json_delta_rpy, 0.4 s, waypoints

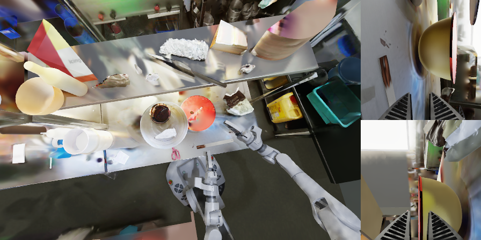R 413 -387 123, 92 38 -3, -3 -2 -100, 26. L 300 -182 89, 79 -49 -37, 31 -20 93, 26. Camera 483 -86 920, 12 -6 -99, -50 -87 -1

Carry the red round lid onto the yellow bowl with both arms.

{"done": true}
